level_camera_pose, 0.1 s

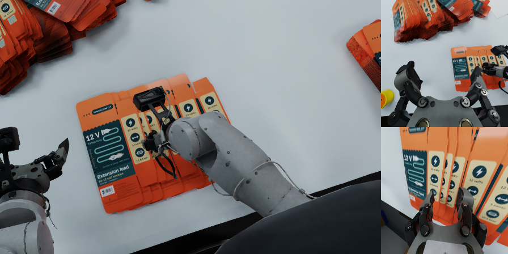R -91 1031 230, -47 87 16, 82 36 45, 55. L -307 810 164, -18 61 77, 97 0 23, 120. Camera 1063, 0 97 25, 100 0 0
R477758308453587516582536545055 L423703291482561577597500523120

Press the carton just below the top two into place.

L423703291482561577597500523121
